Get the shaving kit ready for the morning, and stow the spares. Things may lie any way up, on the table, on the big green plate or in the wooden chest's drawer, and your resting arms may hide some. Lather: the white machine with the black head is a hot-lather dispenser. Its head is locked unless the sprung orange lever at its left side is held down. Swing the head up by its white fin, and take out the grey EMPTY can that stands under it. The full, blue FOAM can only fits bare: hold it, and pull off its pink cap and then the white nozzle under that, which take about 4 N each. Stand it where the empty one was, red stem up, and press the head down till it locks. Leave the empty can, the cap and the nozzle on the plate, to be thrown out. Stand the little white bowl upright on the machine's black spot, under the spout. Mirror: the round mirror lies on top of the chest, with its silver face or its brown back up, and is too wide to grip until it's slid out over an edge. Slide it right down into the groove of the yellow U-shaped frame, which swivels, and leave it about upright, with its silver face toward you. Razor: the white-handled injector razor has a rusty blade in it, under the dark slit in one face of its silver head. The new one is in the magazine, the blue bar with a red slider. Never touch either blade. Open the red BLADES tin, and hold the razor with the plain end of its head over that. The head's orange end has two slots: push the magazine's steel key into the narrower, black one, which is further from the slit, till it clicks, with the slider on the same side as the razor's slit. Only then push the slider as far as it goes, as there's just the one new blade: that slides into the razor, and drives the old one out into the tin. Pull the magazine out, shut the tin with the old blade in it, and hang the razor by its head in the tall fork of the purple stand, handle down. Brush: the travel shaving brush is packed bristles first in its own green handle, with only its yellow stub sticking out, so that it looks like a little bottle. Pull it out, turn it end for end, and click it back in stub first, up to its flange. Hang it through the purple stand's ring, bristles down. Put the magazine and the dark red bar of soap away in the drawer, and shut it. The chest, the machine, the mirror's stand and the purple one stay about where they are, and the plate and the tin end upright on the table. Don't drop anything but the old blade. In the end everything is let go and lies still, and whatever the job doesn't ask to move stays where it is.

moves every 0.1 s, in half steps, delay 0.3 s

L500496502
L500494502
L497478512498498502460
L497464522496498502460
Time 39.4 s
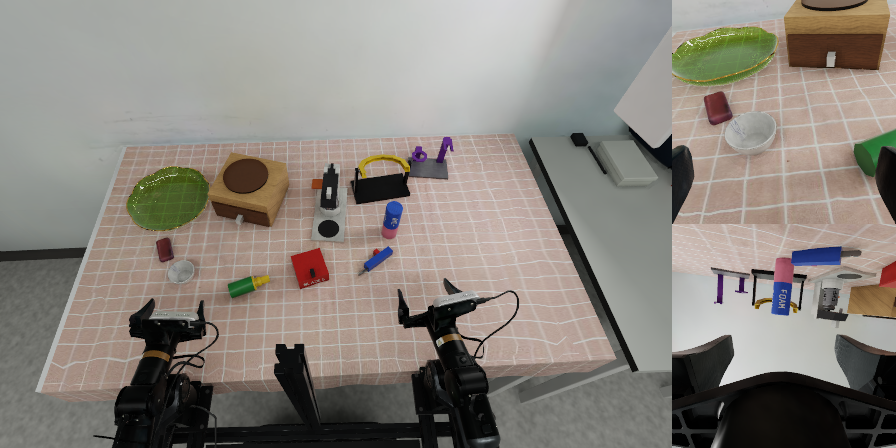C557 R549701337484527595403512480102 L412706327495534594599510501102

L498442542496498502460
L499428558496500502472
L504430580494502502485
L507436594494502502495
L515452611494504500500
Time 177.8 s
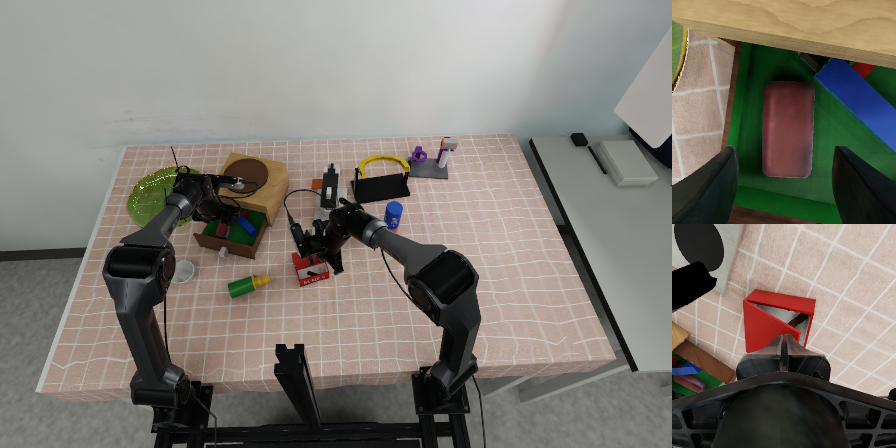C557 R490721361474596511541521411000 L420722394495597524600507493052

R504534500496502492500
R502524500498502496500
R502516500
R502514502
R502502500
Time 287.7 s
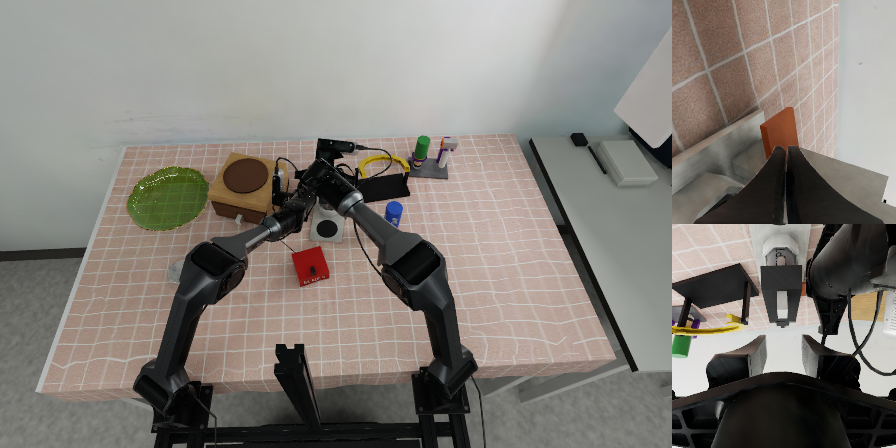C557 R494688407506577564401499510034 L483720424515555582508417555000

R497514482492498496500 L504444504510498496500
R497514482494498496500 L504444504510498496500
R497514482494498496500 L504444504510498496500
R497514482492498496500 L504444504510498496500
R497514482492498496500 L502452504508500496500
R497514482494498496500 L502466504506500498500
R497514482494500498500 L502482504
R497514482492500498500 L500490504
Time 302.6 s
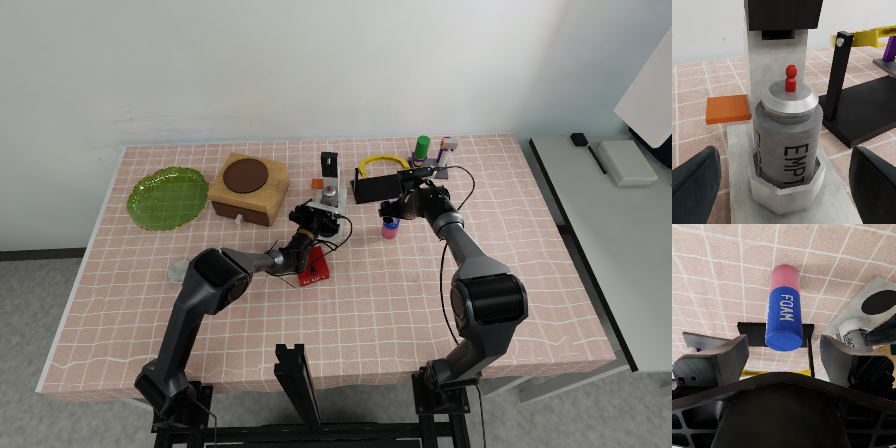C557 R541704391490586549403502477071 L494720407532525591594497467071

R500506504 L504510502
R500506504 L504510502
R500504502 L504510502
L504510502
L504508500
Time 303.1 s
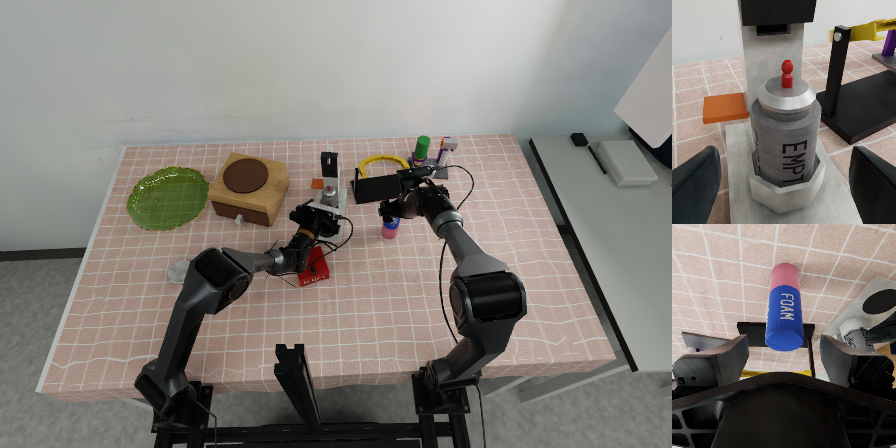C557 R541704392491587549403502477071 L494721407533525591594498467071

L502506500
hold
hold
hold
hold
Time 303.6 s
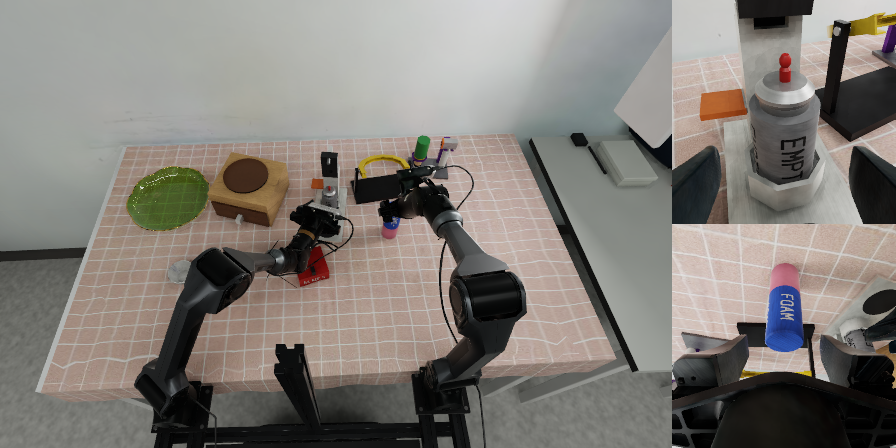C557 R541704392490587549403502477071 L495722407533526591594499466071

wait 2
L502500504
L504502508
L507506520
L508508532
L510510539
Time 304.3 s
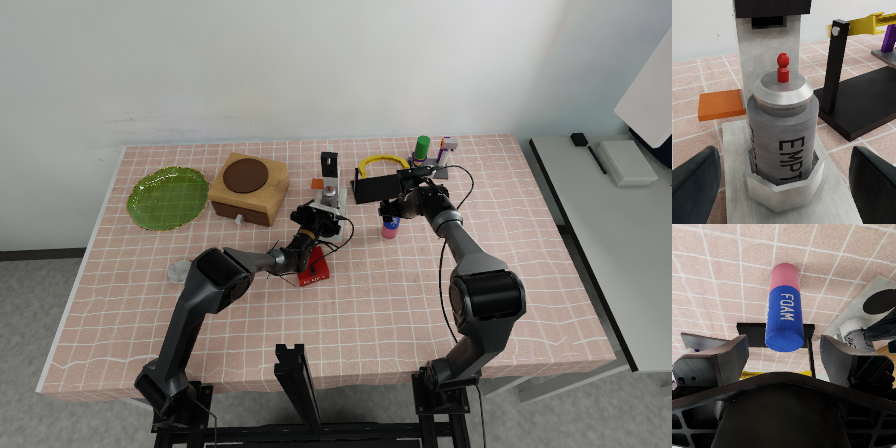C557 R541704392490587549403502477071 L495722407533526591594499466071

L510510539
L511510531
L509508524
L507506516
L504502510
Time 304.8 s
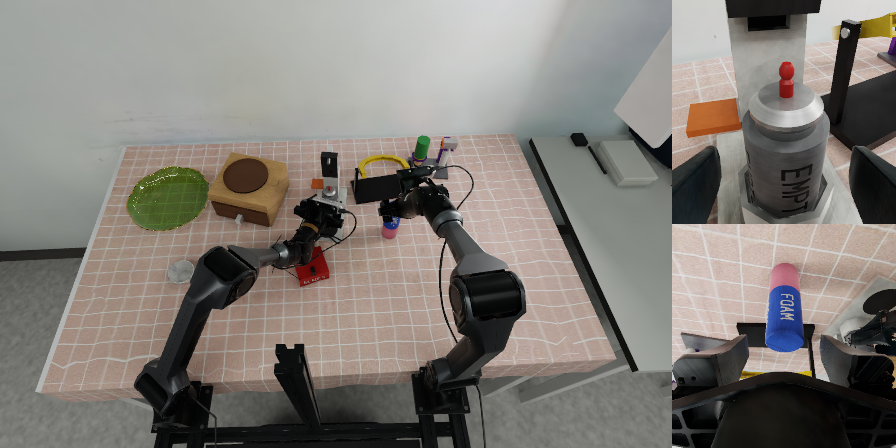C557 R541704392490587549403502477071 L497724414533526591594499466071

L502500506
hold
R500502502
R500504502
R500514508 L498500500500500498463
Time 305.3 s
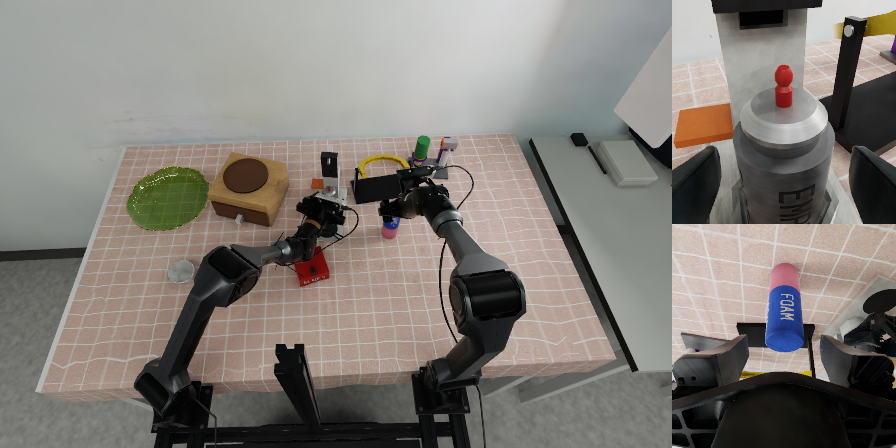C557 R541704392490587549403502477071 L498725417533526591594499465071

R497524514 L498500500500500498463
R495532522 L498500500500500498477
R495536526 L500500500500500498489
R495532522 L500498498500500500489
R493528520 L500496498500500500489
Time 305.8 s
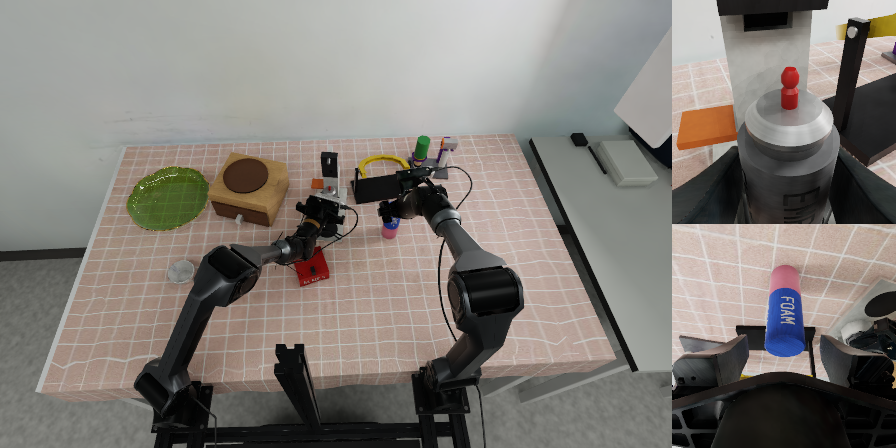C557 R541707393490587548403502477071 L498725417533526591594499466045

R493520516 L500480498
R493514512 L500464498
R494506508 L500448498
R494502506 L498430498
R494500504 L498430500504498496490
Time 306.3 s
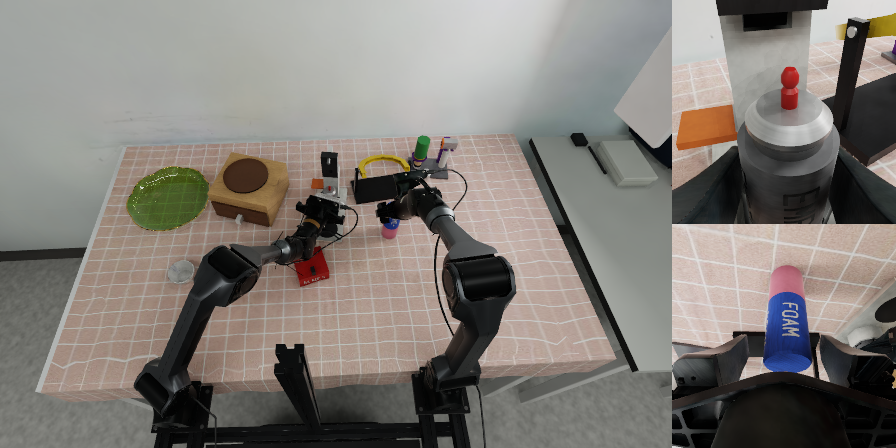C557 R540714397491587548403502478071 L498725417534527590594500465045

R494498504 L498442500504498496490
R494498502 L498462500
R494498502 L498472500
R494498502 L498476500
R494498502 L500476500504500496490
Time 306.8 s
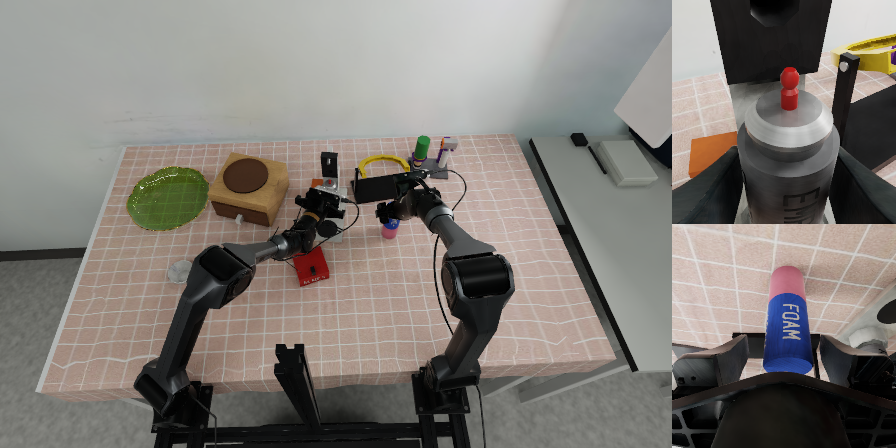C557 R540714397491587548403502478071 L498718417533528590594501465045

R494498502 L500474500504500494490
R496498502 L500474500504498494490
L500476500504498494490
L500476500
L498474500
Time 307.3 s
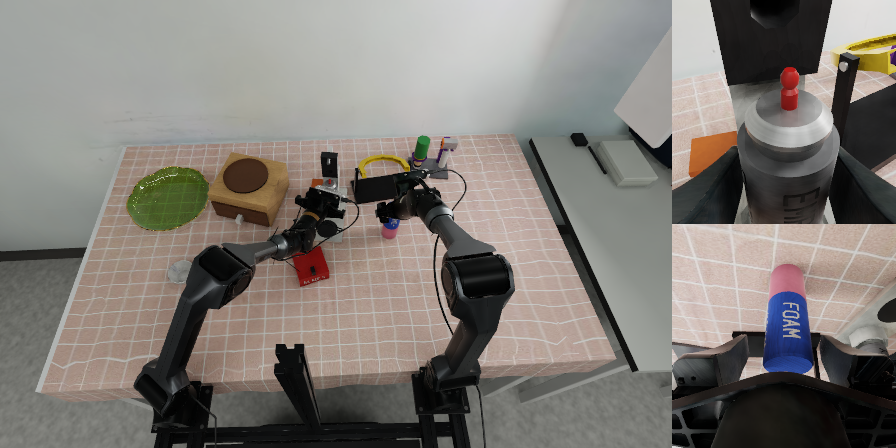C557 R540714398491587549403502478071 L498718417534528590594500465045

L498474500
L498476502
L498476502
L498474502
L498476500
L498476500
L498476502
L498476502
L498474502
L498476500
L498476500
L498474500
L498476502
L498474502
L498474502
L498476500
R500500500500500500462 L496470498
R500500500500500500462 L494466498
R500500500500500500476 L488454493
R500500500500500500488 L483446489
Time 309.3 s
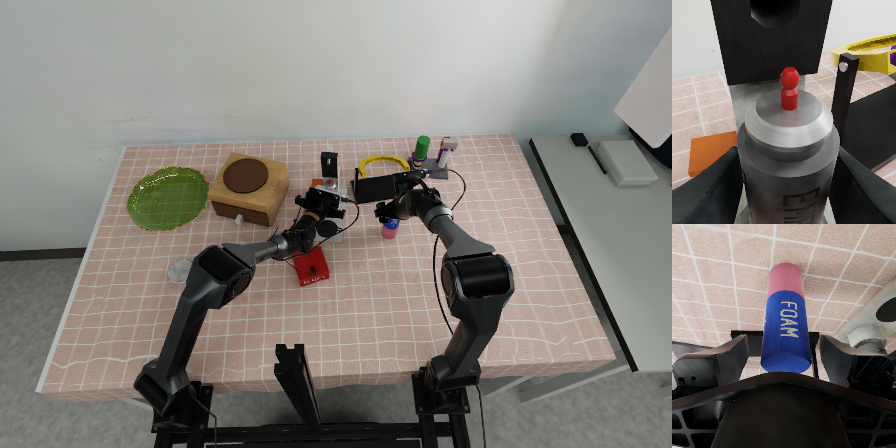C557 R540714398490587549403502477064 L498717417534528590594500465045

R500500500500500500488 L481440483
R500500500500500500488 L477440483502498498490
R500492500 L475440479
R500486500 L473440477
R496470496498502504490 L467440472502496498490
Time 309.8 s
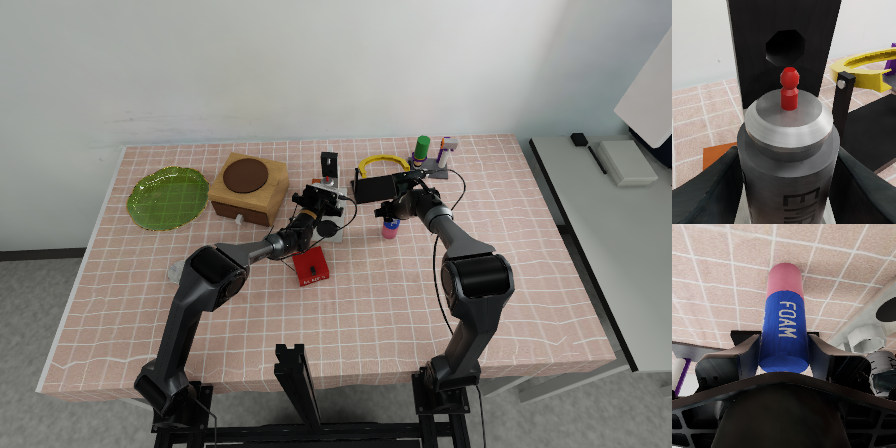C557 R540714398490587549403502477046 L496712415534527590594500465045

R494454494498504506490 L465436470
R475450483493512522490 L460432464
R459448474488518533490 L456428460
R432456459479528555490 L442424451502494496490
R412464450473532567490 L430422447502492496490
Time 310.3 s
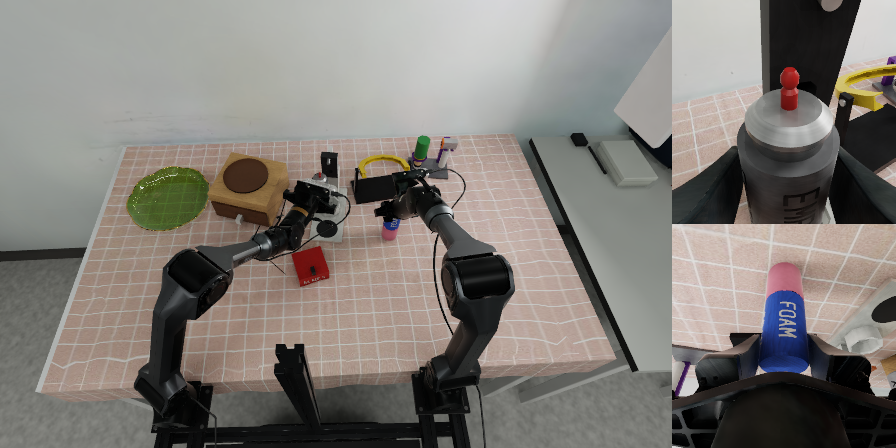C557 R539713396489588546402500478046 L491702410533527590594500466045

R395458443466536578490 L401434467502484498490
R387450440462536586490 L380450488502478498490
R381432440457536594490 L353472519502468498490
R377414444455534598490 L336488536500462496490
R386394452457530598490 L326496542500458496490
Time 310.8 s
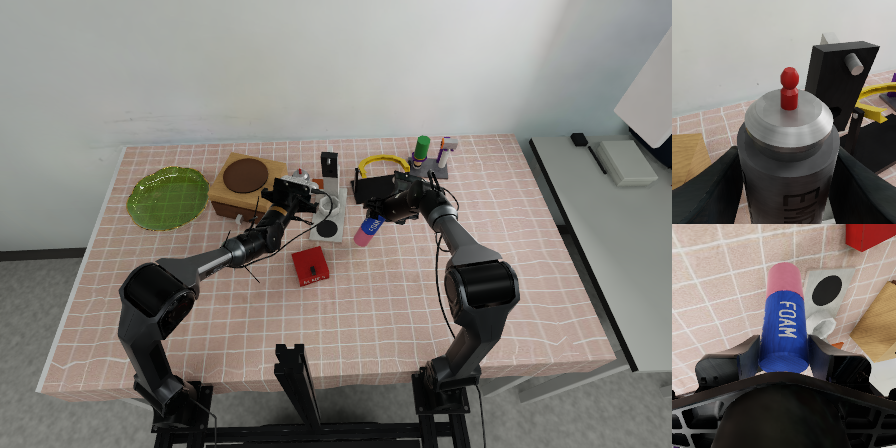C557 R524706389463586536408460502046 L478689402528527592596500470045

R396380461459528596490 L322494539502456498490
R423392470468520577490 L318492529504456498490
R445410477475512559490 L317490521506456498490
R469442482486504535490 L315492509506456498490
R485464487493500520490 L316492501506454498490
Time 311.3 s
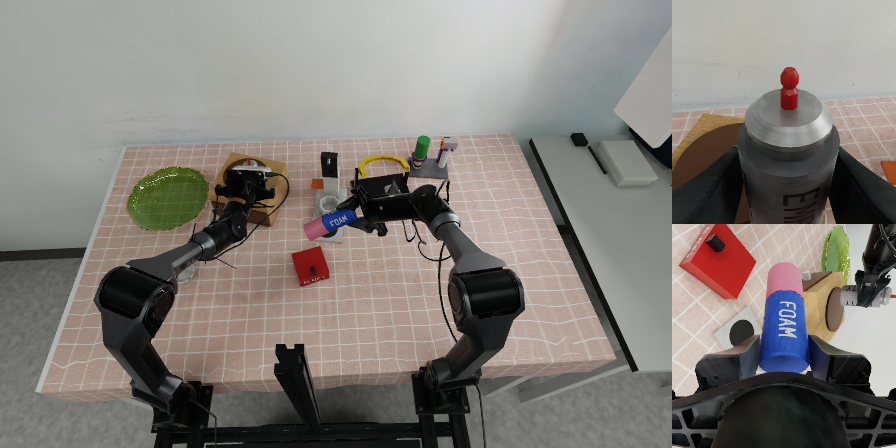C557 R503691381425559530453420538046 L444689410503529596600500497045

R491474488498498510490 L316494489506454498490
R493478488500496508490 L315496479506454498490
R493478488500496506490 L325502478504456500490
R493478488500496506490 L335508480504458500490
R493478488500496506490 L367532514504466500490
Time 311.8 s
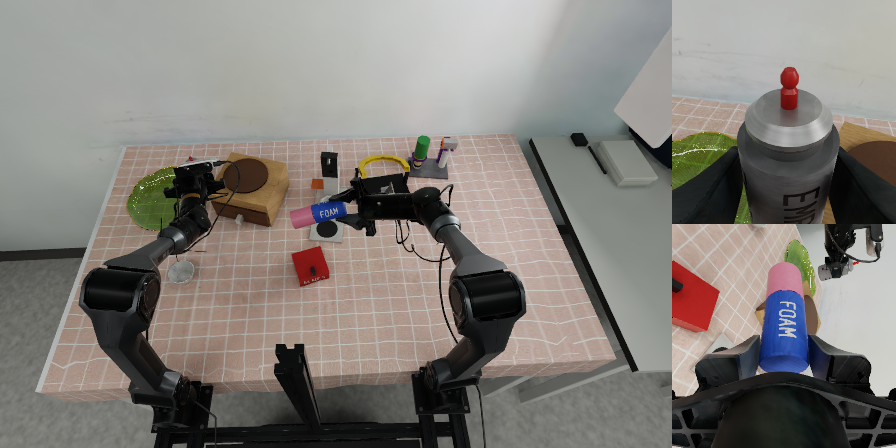C557 R499684380417547530470417547046 L406689413474528592596500527045

R493480488500496506490 L396548545504474500490
R493478488500496506490 L432574579504484500490
R494482490500496506490 L453592598506492500490
R494484492500496506490 L469596595506496502490
R496484492 L476592581506496502490
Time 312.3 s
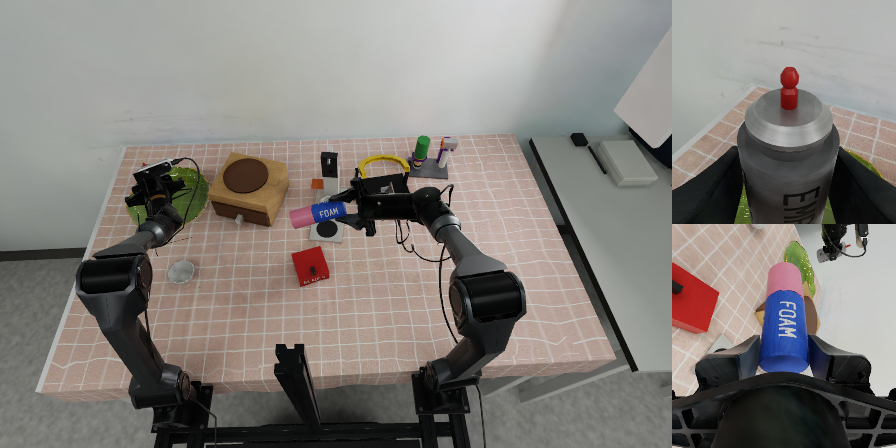C557 R499684380417547530470417547046 L376697415452528583586500550045

R496484494 L483562555508496502490
R496484494 L488534535508498502490
R496484496 L493504518508498502490
R498486496 L496484510508498502490
R498486496 L496478506508498502490
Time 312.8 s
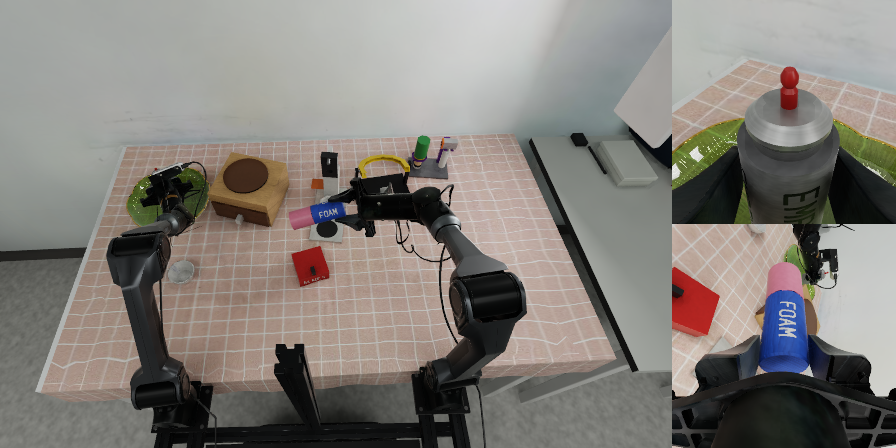C557 R498683379416546529470417547046 L371720431450530581585500552045

R496486496 L496478504508498502490
R496484496 L496480502508498502490
R498484496 L496482502508498500490
R498486496 L496484502506498500490
R498486496 L498484502506498502490
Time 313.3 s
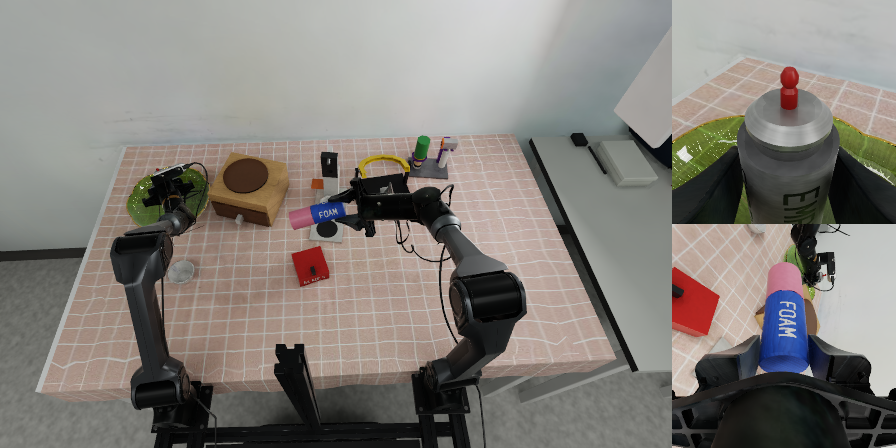C557 R498683379416546529470417547046 L371722432450529582585500552045

R496486496 L498484502506498502490
R498486496 L496484502506498502490
R498486496 L496484502506498502490
R498486496 L498482502506498502490
R498486496 L498482502506498502490
R496486496 L498482502506498502490
R498486496 L496482502506498502490
R500488498 L496482502506498502490
R500490500 L498484502
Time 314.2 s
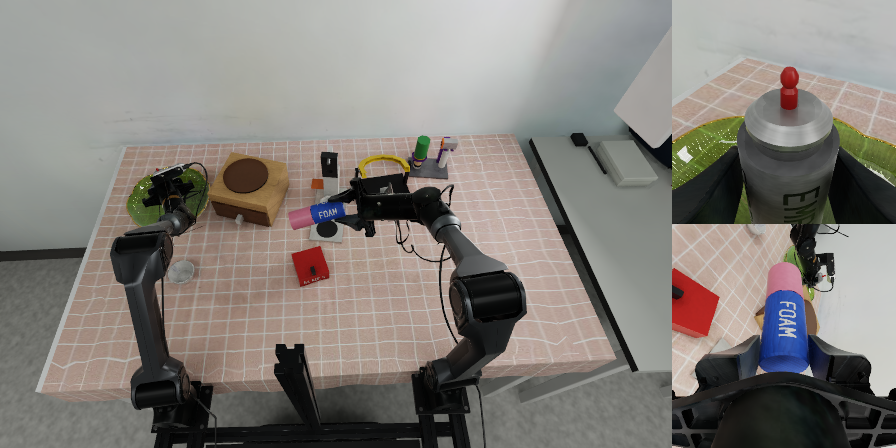C557 R498683379416546528470417547046 L371722432450529582585500552045

R500492500 L498486502
R500492500 L498488502
R500492500 L498488500
R500492500 L498488500
R500492500 L498488500
R500492500 L500488500
R500494500 L500488500
R500496502 L500490500
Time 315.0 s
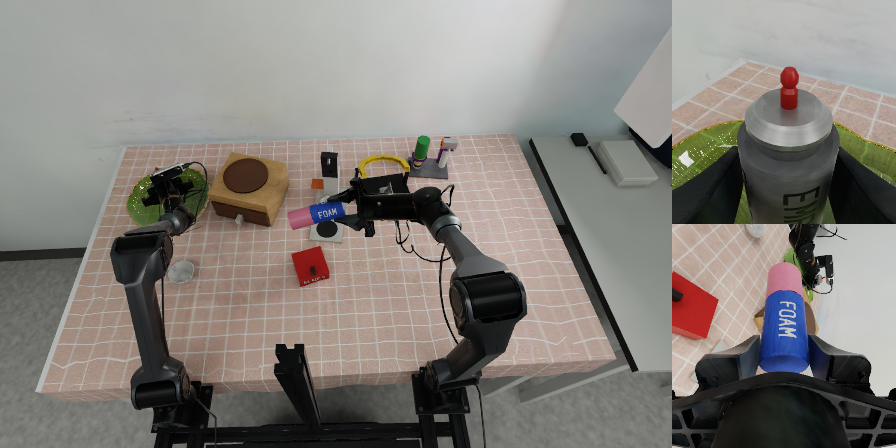C557 R498682379415545528471417547046 L371721433449527582585500553045

L498492500
L498492500
L500492500
L500494500
L500492500
L500492500
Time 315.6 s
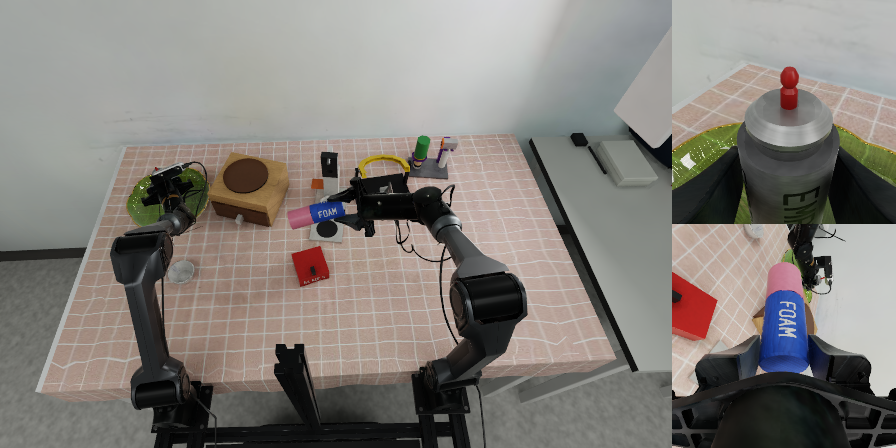C557 R498682379415545528471416546046 L371721433449527582585500553045

L500494500
L500494500
R502508502496502500490 L500496500
R504514504492504502490 L500500500
R511538513476512505490 L502510498
R517562521460518508490 L504520496500500496490
R523586523445522511490 L506528494
R525600519437524513490 L506534494
R521586513447520511490 L504532494
R516566507460516508490 L504530496
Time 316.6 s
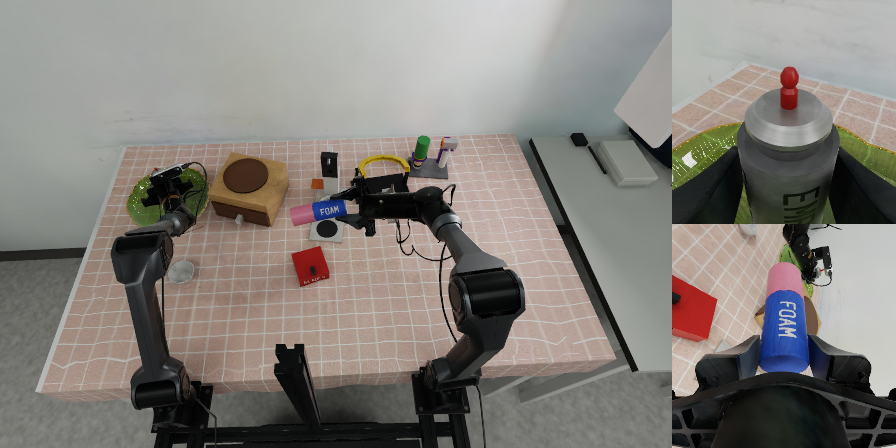C557 R500685381415545529477421557046 L370721432448526582584499554045

R506540498476508505490 L504522498
R502524494484504503490 L504516498
R498518492490500502490 L504510498
R498516492492500502490 L504506498
R498518494492500500490 L506508498500500500515
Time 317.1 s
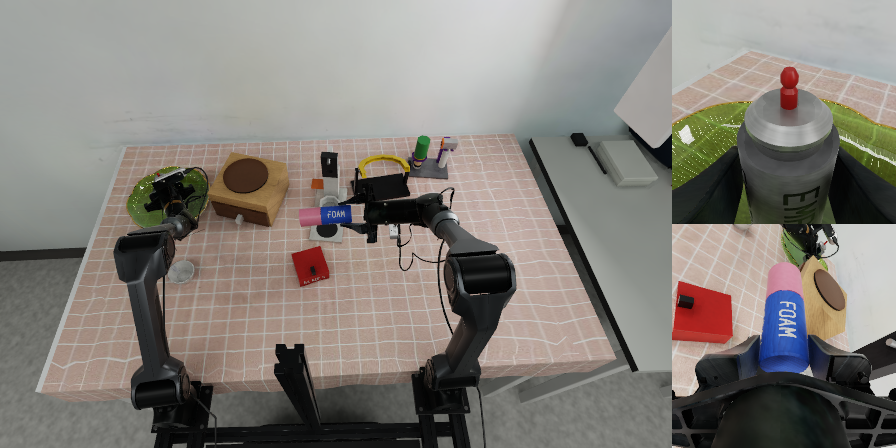C557 R504697385416547527490438578046 L370726432448527581584498554045

R500518494492500500490 L506508498500500500515
R500518492492500500490 L506508498498500500511
R498518492494500500490 L506510498
R500516492494500500490 L508512498
R500518492494500500490 L508512498
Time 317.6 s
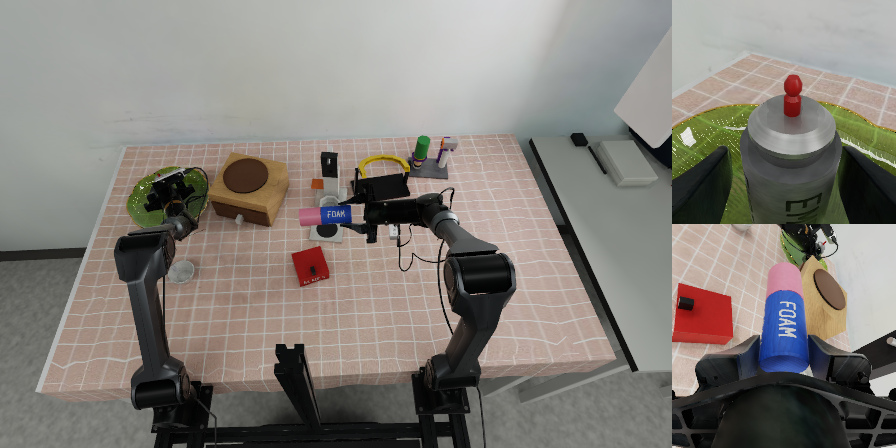C557 R504697385416547527491438578046 L370726432448526581584498554059

R500516494494500500490 L508512498
R500516494494500500490 L508510496
R500516494 L508510494
R500516494 L515506485
R500516494 L521504473
R500514494 L528492457
R500510496 L531478447
R500506498 L527466441502502498512
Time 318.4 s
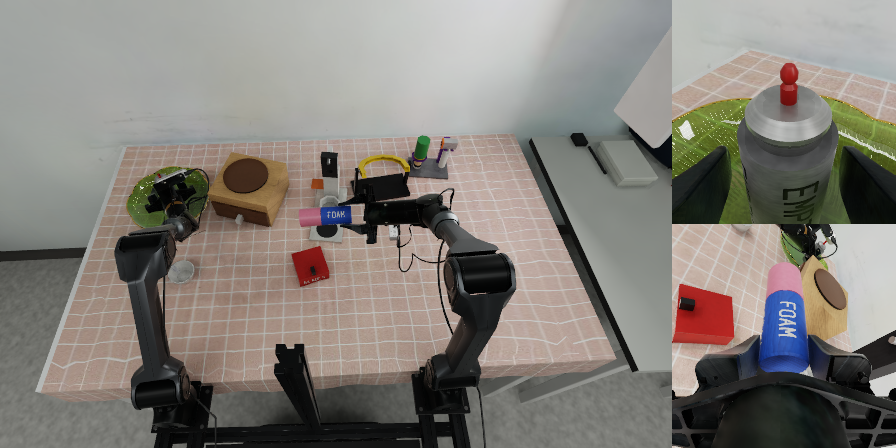C557 R504698384416547526491439579046 L371727430448527581584499554060

L523462439502502500512
L519458433502502500506
L519456429502504502500
L528448413502508504500
L537444402500512506500
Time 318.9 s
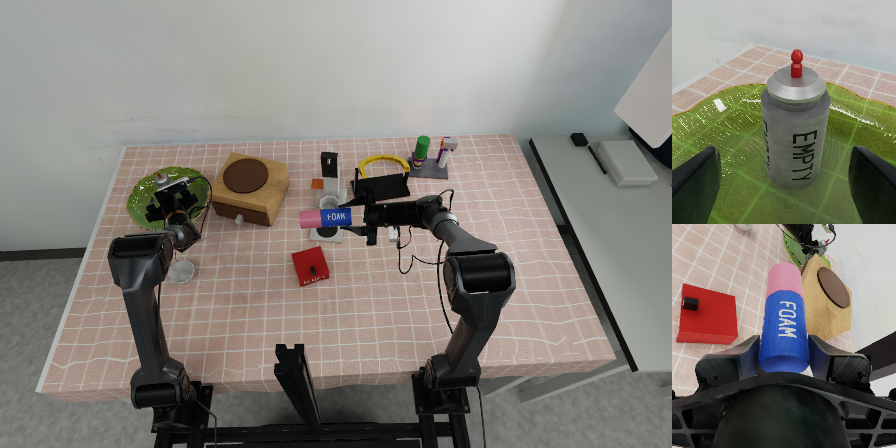C557 R504699384416548526491440580046 L376722419448528581584500554071

L564436411499526512500
L590432428499538518500
L626428456501554526500
L649428473502564534500
L665432474502572542500
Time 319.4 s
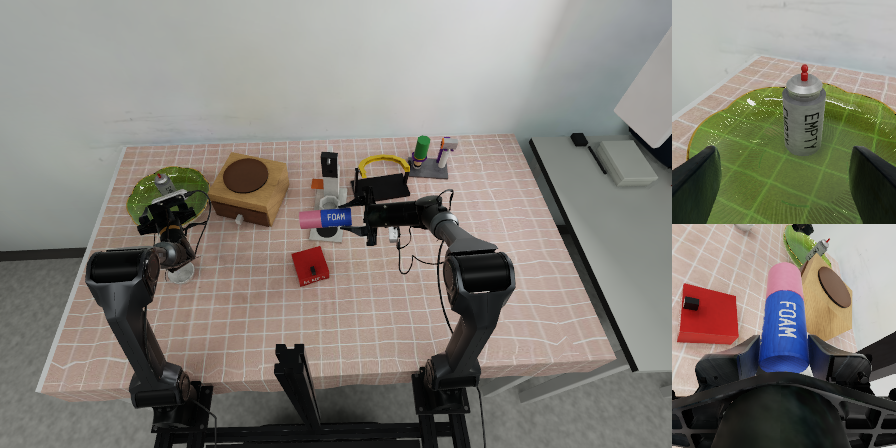C557 R504699384416548526491441580046 L383711401454526585589505546071

L672438466502574546500
L671448448504574550500
L667456434503572552500
L660466418507572554500
L655472405509572557500
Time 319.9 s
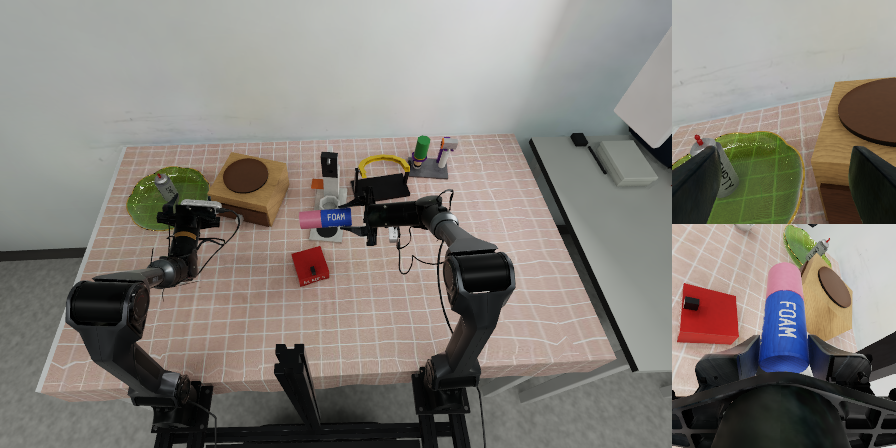C557 R504699384416548526491441580046 L413695395492516598596527503071

L646484387515570561500
L638490375519570563500
L622502370523568563500
L608512369527566563500
L595524406525556555500
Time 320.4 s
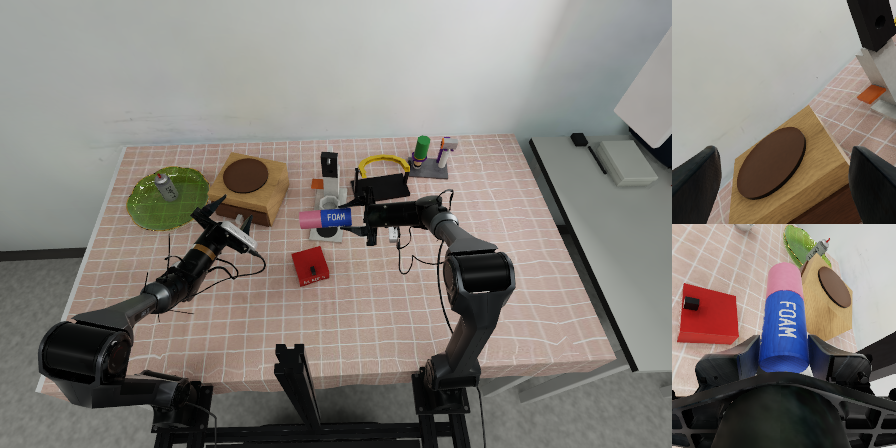C557 R504699384416548526491441580046 L445686377538512592569562463071

L583532444522546547500
L570544507515532531500
L565554557509520518500
L554558577506512510500
L544556576504506504500
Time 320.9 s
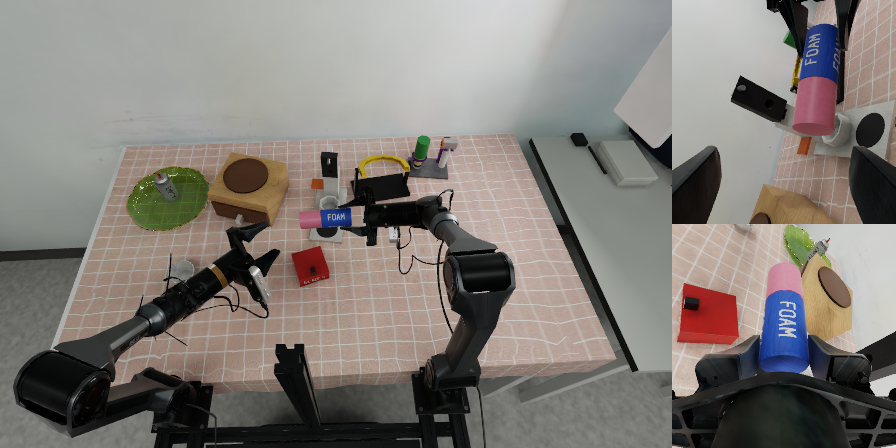C557 R504699384416548526491441580046 L466688358568517572523588458071

L527542555
L518530535
L509516516
L506508508
L502506504
